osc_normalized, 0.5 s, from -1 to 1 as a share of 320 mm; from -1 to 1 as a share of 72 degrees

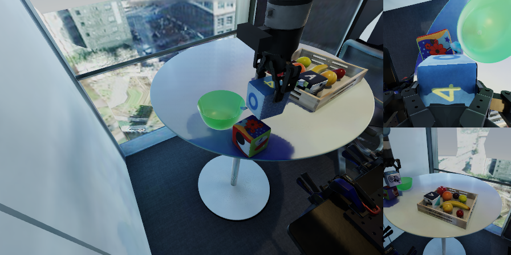R 436 202 174, -1 0 -100, 99 -17 -1, 69. Camera 150 525 463, 66 -24 -72, -42 -90 -9

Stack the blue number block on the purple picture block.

[-0.043, 0.103, -0.002, 0.001, 0.000, 0.152, 0.33]
